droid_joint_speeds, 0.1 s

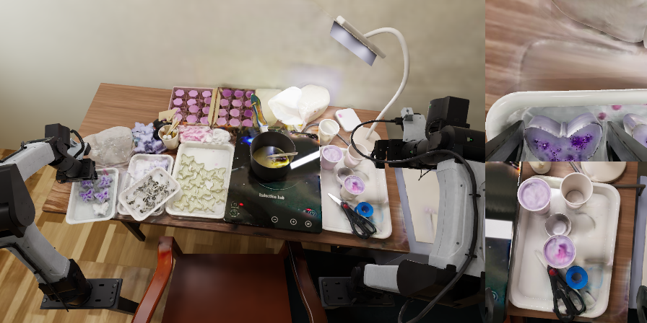R joints -13 77 98 -83 -6 -11, 278 -446 301, 47 -1 -88, -2 -100 0, 98. L joints 12 107 70 -42 2 7, 366 473 27, 18 1 -98, 9 -100 1, 55. Camera -119 -38 916, 53 -3 -85, -1 -100 3

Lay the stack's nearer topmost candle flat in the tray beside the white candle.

[0.00, 0.00, 0.00, 0.00, 0.00, 0.00, 0.00, -0.01, -0.39, -0.02, -0.11, -0.01, -0.08, 0.37]
